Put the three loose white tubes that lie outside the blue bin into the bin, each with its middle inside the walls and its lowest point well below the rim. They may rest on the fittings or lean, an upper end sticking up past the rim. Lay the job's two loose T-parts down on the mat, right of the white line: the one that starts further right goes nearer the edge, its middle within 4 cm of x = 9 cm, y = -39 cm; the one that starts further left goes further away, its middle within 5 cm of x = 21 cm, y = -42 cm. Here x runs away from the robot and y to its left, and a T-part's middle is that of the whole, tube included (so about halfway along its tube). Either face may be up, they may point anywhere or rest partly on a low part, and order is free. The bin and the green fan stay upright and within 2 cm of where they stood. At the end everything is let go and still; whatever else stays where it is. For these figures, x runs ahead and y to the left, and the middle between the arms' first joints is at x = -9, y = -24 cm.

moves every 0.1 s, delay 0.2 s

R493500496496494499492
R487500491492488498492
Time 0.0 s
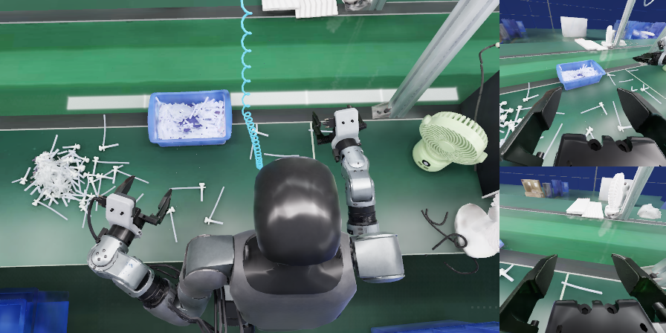C572 R549723360479531593598502522082e564712270 L445702303541527587591490460082e466709242

R477502485486478496482
R470503482482471495486
R467507479479468492481
R468511477478467490487
R471514476480467488482
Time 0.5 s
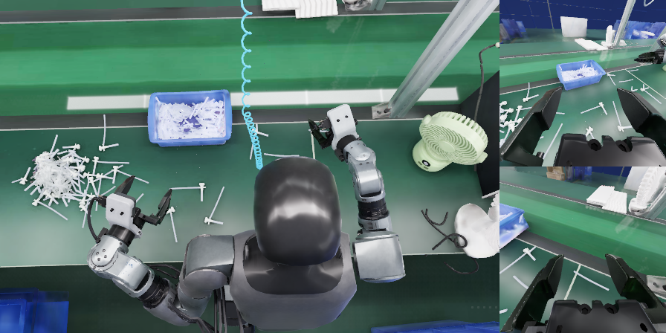C572 R539724353454549574585501552056e571707276 L445702303541527587591490460082e466709242

R475516476481467487487
R478516475484467486482
R480514476486466484488
R481515476489466484488
R483516478491467483493
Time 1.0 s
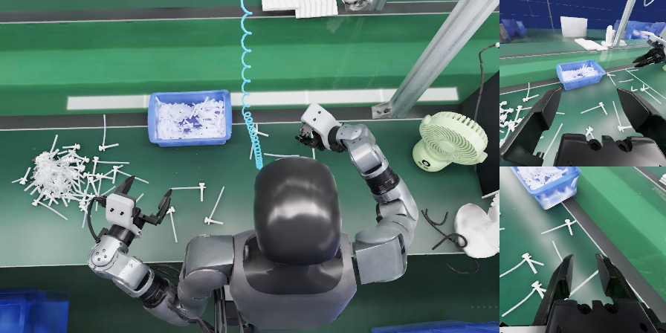C572 R528729340440575528547504588027e577696290 L445702303541527587591490460082e466709242

R488516482494475486500
R492513489498482488500
R496507496500491493500
R499500503501497497500
R502497507
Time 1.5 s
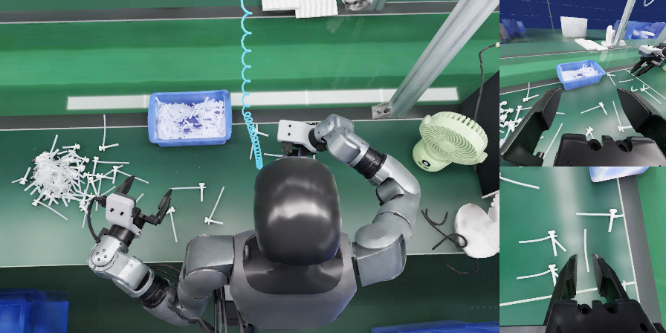C572 R522736330450587498510508599021e575689298 L445702303541527587591490460082e466709242

R501495508
R501494509503502500500
R501494509503502500500
R501495507
R501497505
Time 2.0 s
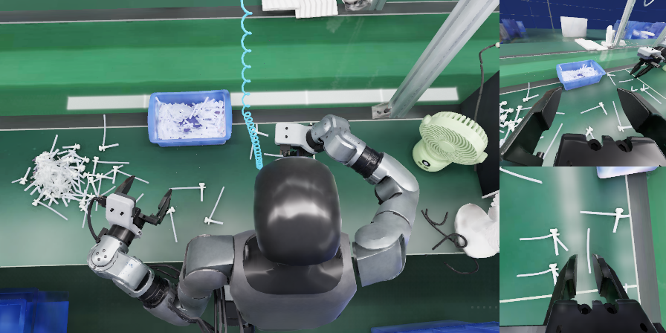C572 R523736330451587498510508599021e575689299 L445702303541527587591490460082e466709242

R500498503
hold
hold
hold
hold
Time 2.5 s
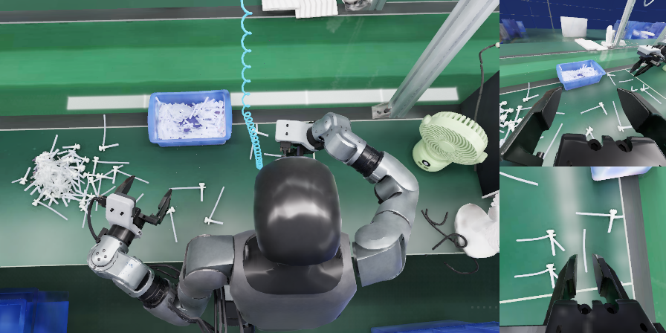C572 R523735331451587499511507599021e574689299 L445702303541527587591490460082e466709242

R500508500
R500515501
R501522501
R501526500
R501522499
R501518499
R501513498
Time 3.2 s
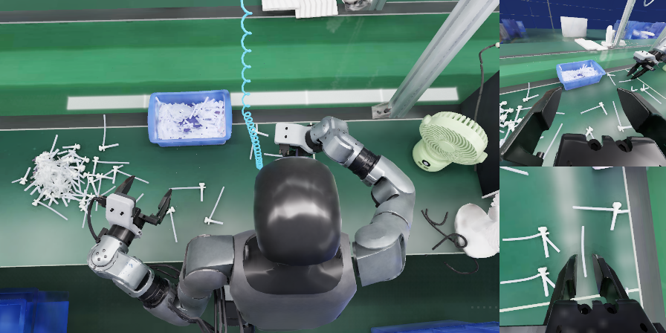C572 R522743332450587500512507599021e573691298 L445702303541527587591490460082e466709242

R500511498
R500507498499499500480
R501505497499499500480
R501504495498499499493
R501504495
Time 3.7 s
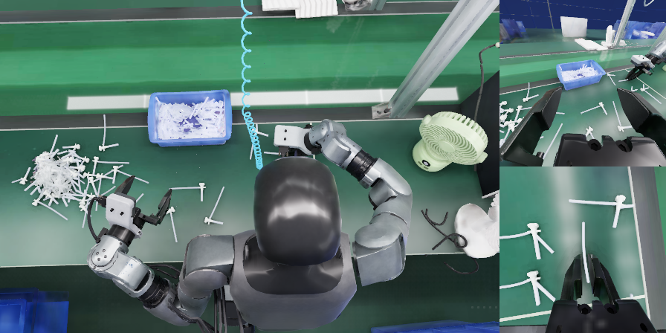C572 R522746333450587501511505599005e573692297 L445702303541527587591490460082e466709242

R501504495
R501504495
R501493495
R501481496
R500468498
R497459501
R497471501
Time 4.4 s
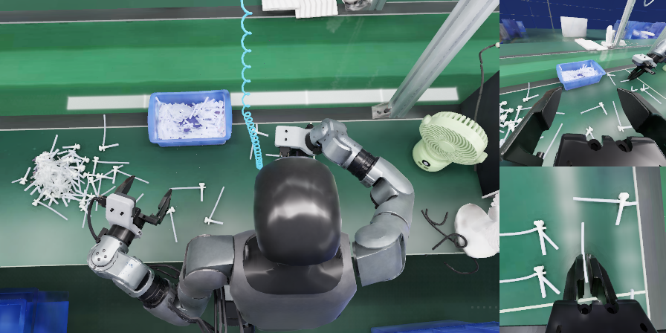C572 R524741332453588499510507599004e573691298 L445702303541527587591490460082e466709242

R497485500
R498494501
R498495502
R498496503
R498495503
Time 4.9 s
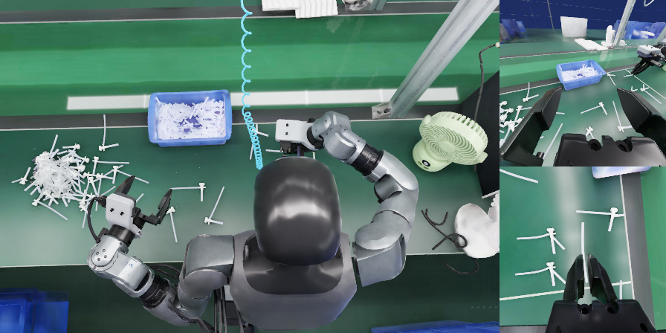C572 R523735331452588498510507599004e574688299 L445702303541527587591490460082e466709242

R499496503
R499498502
hold
hold
hold
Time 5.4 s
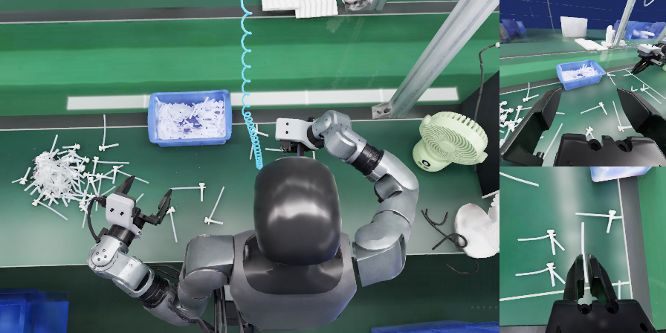C572 R523734332451587499510507599004e574688300 L445702303541527587591490460082e466709242

R491492504501502503497
R482484507501504505497
R464478514501506508497
R451477520501507511497
R442481524501510513497
R442486527501513512497
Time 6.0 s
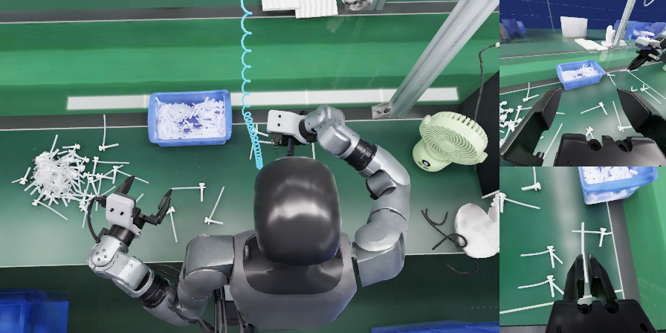C572 R510727336443582503514506599004e565687303 L445702303541527587591490460082e466709242

R440491528502517511497
R441495529503521510497
R448509526504523508497
R457520524505524506497
R474531518504519504497
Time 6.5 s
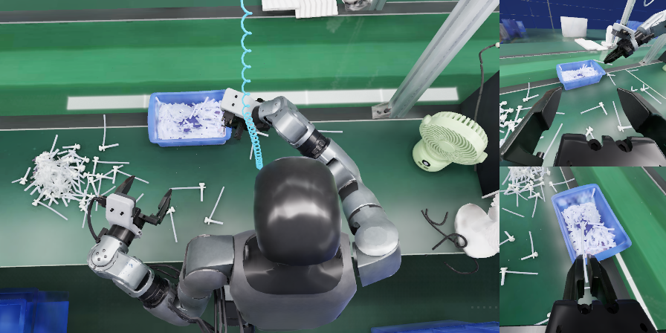C572 R479722347430569521536508593004e543686304 L445702303541527587591490460082e466709242

R486535513504514502497
R495528508504507501497
R497519502504502500497
R499507501504500500519
R498502500503499499519
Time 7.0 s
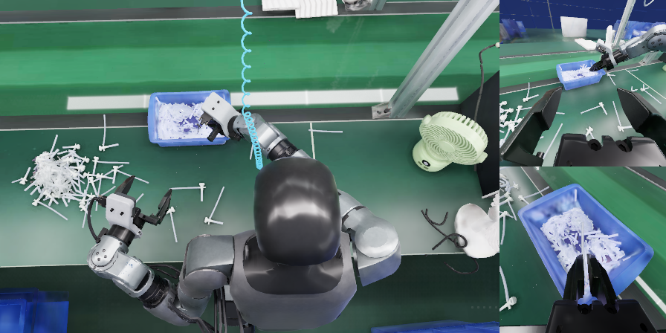C572 R472734353433564537555509583004e531685300 L445702303541527587591490460082e466709242

R497500498502498499513
R498500499502498498500
R497500498502498498500
R498500498502498498500
R498500499502498498500
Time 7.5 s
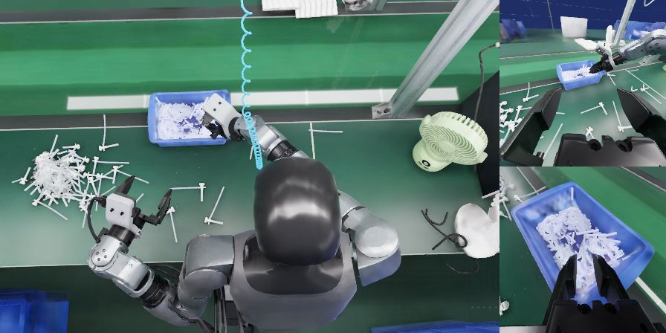C572 R471735353433564538555508583022e531685300 L445702303541527587591490460082e466709242

R498499499
hold
hold
hold
hold
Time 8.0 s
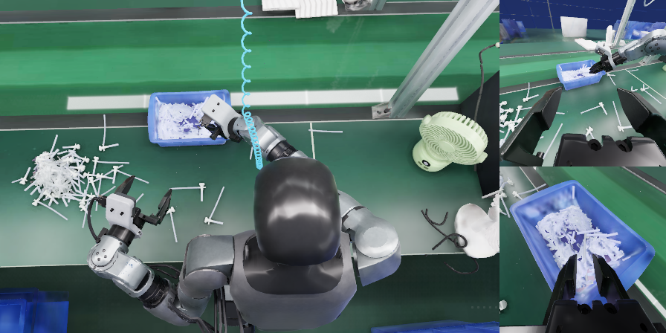C572 R471735353434564538554506584022e531685300 L445702303541527587591490460082e466709242

hold
R502491500499499499500
R505483500499498498500
R521473498497494496500
R537469496495491493500
R555476495495489490500
R562487490493487490500
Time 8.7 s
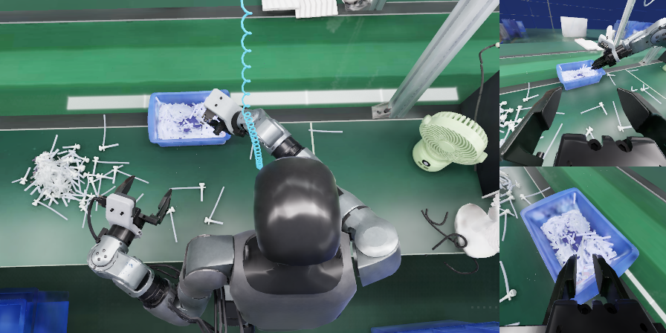C572 R479727353434568533549505587022e538686302 L445702303541527587591490460082e466709242

R568498491493487490500
R565503489493486491500
R565507490494486492500
R565507492495487492500
R565509494496487493500
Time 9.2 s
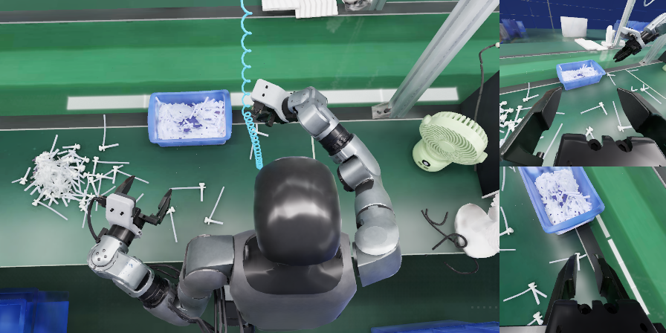C572 R512726351443581516534505594022e559685306 L445702303541527587591490460082e466709242

R566511496496488493500
R566516498497490494500
R565519500498492494500
R553517501500494496500
R541514501500497497500
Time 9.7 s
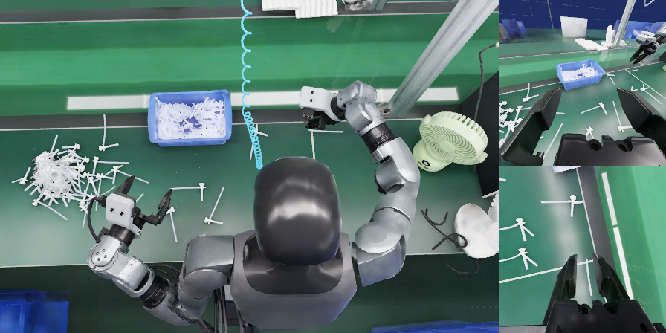C572 R541732348452588502517507598022e574682303 L445702303541527587591490460082e466709242

R524508501
R514503502
R508500502
R505499502
R504498502
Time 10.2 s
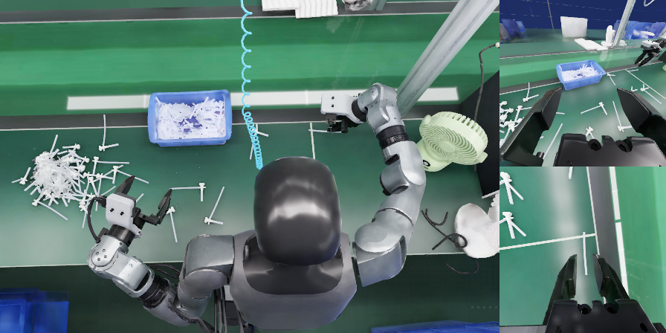C572 R551736348455589500512507599022e576682302 L445702303541527587591490460082e466709242

R504498502
R504498502
R503499501
hold
hold
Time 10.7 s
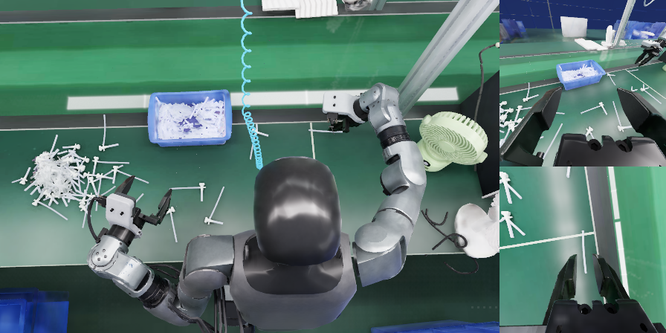C572 R552736349454589501514507599022e576682302 L445702303541527587591490460082e466709242

hold
hold
R499511500
R499522500
R500526500
R501524500
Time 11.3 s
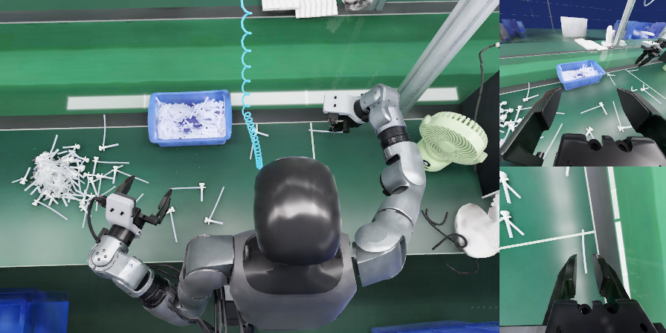C572 R551739349453589501515507599022e575683302 L445702303541527587591490460082e466709242

R502518499
R502513499
R501507501
R499506501
R500506499500499499479
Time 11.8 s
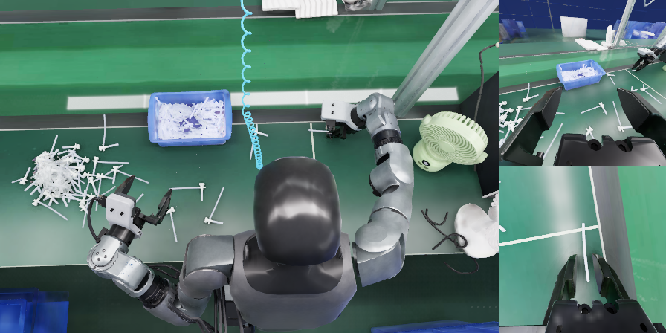C572 R552746349453588501515507599022e571685303 L445702303541527587591490460082e466709242

R500505498500499499479
R499505495498499499491
R499505495
R500505495
R500505496
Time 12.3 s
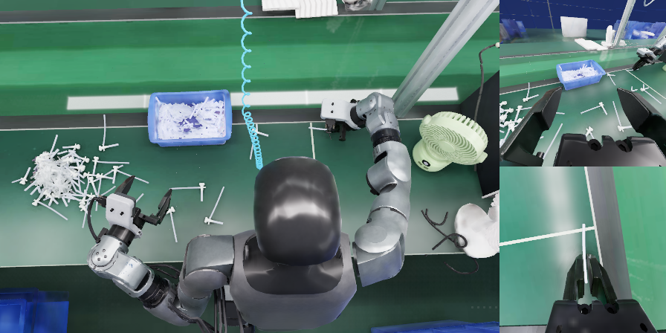C572 R552746350453588503515505599004e570684303 L445702303541527587591490460082e466709242

R500493496
R500481497
R497469498
R494459503
R494469504502499503497
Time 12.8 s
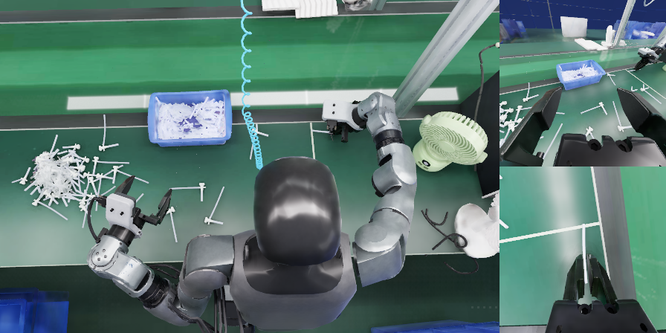C572 R553742348456590499515508599004e573684302 L445702303541527587591490460082e466709242

R494482504502500503497
R495489505503500502497
R495491505503500502497
R497492505503500502497
R498493505
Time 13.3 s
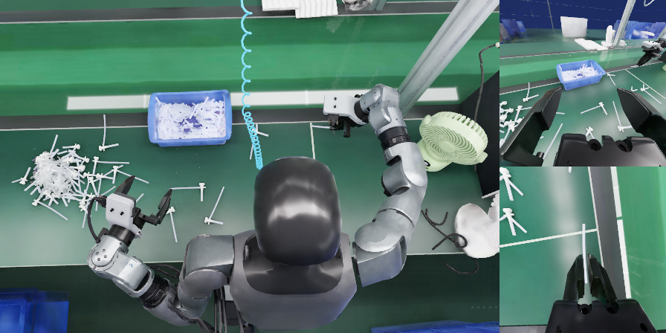C572 R552736348456590499514508599004e577682301 L445702303541527587591490460082e466709242

R498494504
R499495503
R499497502
R499498502
hold
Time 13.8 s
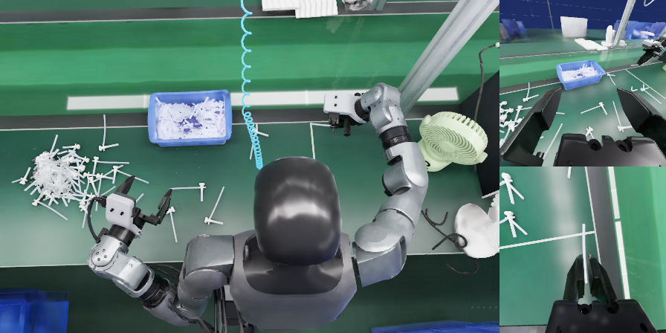C572 R552735348455589501514507599004e577682301 L445702303541527587591490460082e466709242

hold
hold
hold
R487493500500502502497
R475484500500504505497
R451476499501505509497
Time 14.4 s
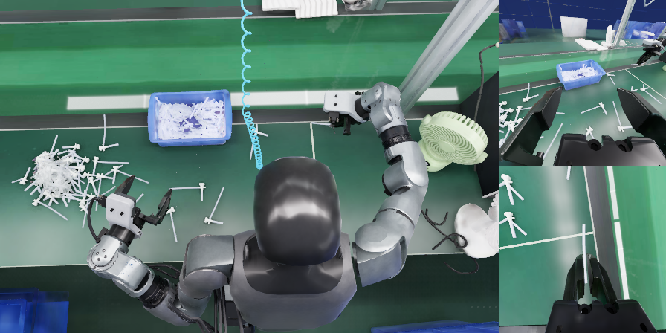C572 R551734349454589501515506599004e576682302 L445702303541527587591490460082e466709242

R436472499502507511497
R424473499502508512497
R423476500502509512497
R424482501502510511497
R426485502503511510497
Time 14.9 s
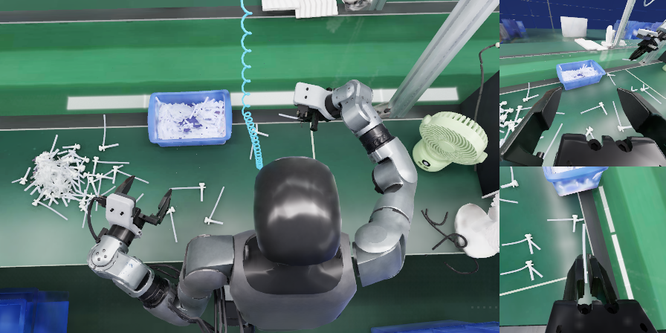C572 R522723349441580508522507597004e568683304 L445702303541527587591490460082e466709242

R427491503503513508497
R427496505503514507497
R432510507503515506497
R437523509504515506497
R457535508504513504497
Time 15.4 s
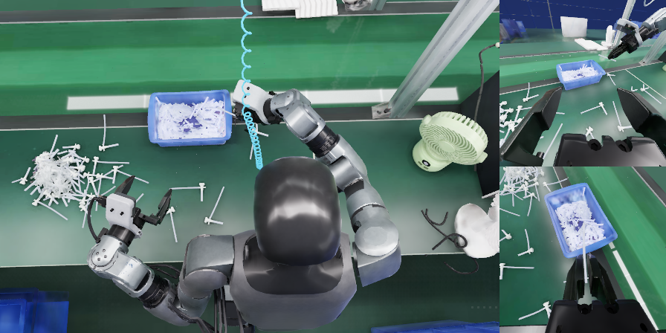C572 R484719348431569521536508593004e546685305 L445702303541527587591490460082e466709242

R474540508505510503497
R491532507505506501497
R495524503504502500497
R497509502504500500519
R498504500502499499519
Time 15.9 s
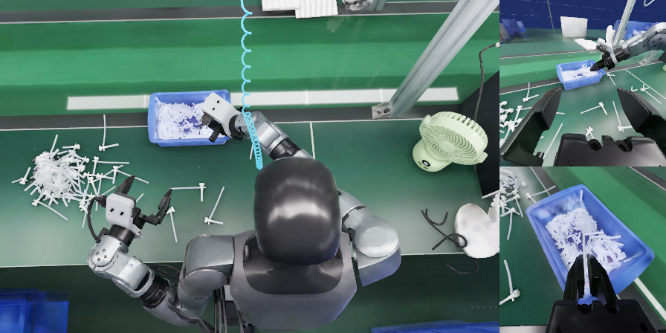C572 R471733351431565533549508587004e532685300 L445702303541527587591490460082e466709242

R497499499502498499513
R498500498
R497499498
R497499498502498499500
R498501498
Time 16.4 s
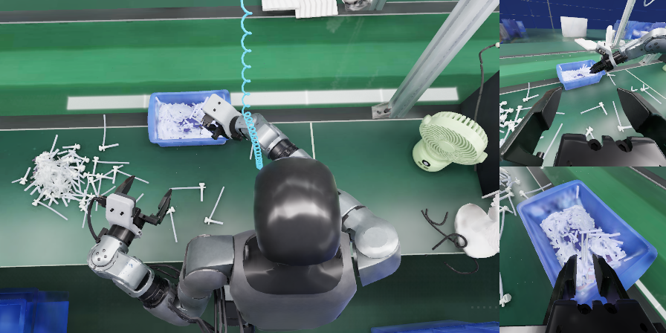C572 R471734352431564534550508586022e531684300 L445702303541527587591490460082e466709242

R499500499
hold
hold
hold
hold
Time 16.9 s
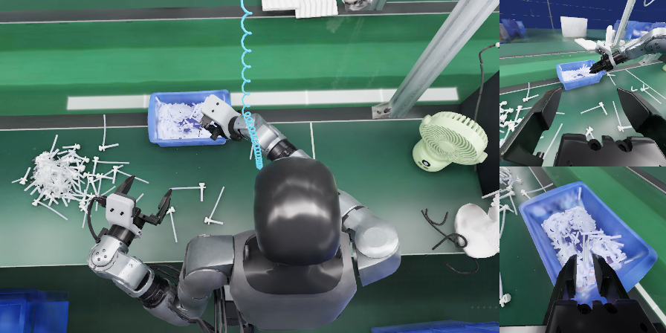C572 R471734351431564534549506587022e532685300 L445702303541527587591490460082e466709242

R500489496499494499500
R501477492499488498500
R502469478498477495500
R504469465497469492500
R505480454498464490500
R505488448499462490500
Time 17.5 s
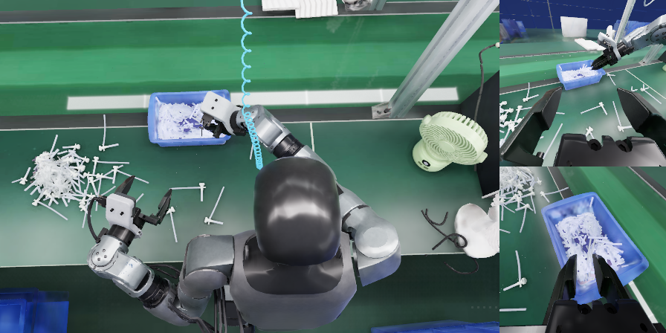C572 R472725345428568515527506596022e535684302 L445702303541527587591490460082e466709242

R504497446500461491500
R505503447500462491500
R504507451502462492500
R505508455503463492500
R505510459504463492500
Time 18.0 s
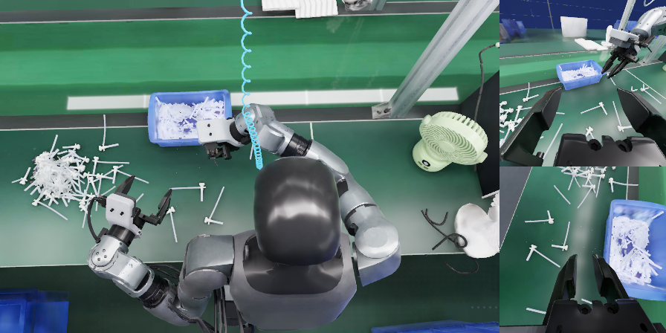C572 R476724321442578476469507595022e539684304 L445702303541527587591490460082e466709242

R504512461505463493500
R504517463505464494500
R503520465506465495500
R503520473505472496500e488496497
R503519480504479497500e491496497
